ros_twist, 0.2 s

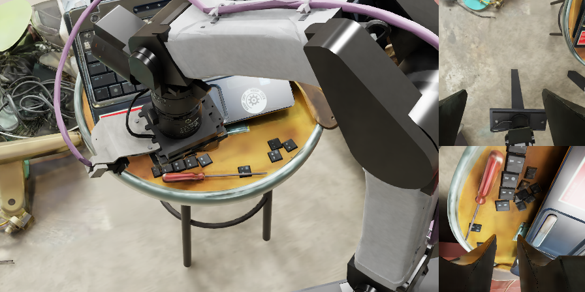R 261 -68 52, 6 0 -100, 97 24 6, 23. L 277 280 317, 47 2 -88, 3 -100 0, 87. Camera -120 4 713, 48 -12 -87, -23 -97 0

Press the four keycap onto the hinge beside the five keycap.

right_twist: {linear: {x: -0.010, y: -0.001, z: -0.045}, angular: {x: -0.02, y: 0.09, z: 0.05}}
right_gripper: {position: 0.022}
left_twist: {linear: {x: 0.000, y: 0.000, z: 0.000}, angular: {x: 0.00, y: 0.00, z: 0.00}}
left_gripper: {position: 0.087}
